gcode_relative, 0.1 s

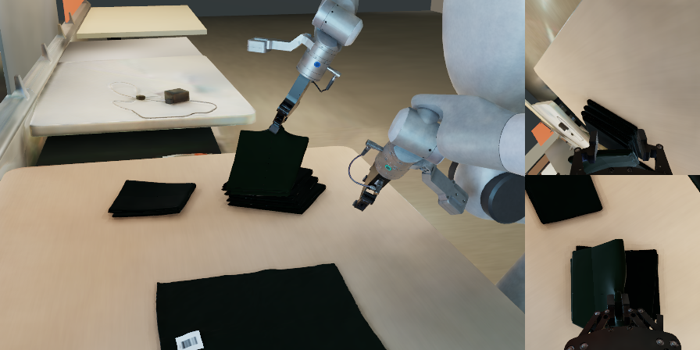R 383 -234 162, 44 -22 -87, -48 -88 -3, 9. L 251 -27 88, 3 -73 -68, 53 59 -61, 50. Camera 635 941 545, -17 -91 -38, -98 19 0

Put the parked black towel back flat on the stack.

T1 G91 G1 X-4.4 Y-8.2 Z-9.1 A-0.5 B0.3 C-0.3 S0.0
T2 G91 G1 X0.0 Y0.0 Z0.0 A0.0 B0.0 C0.0 S49.9
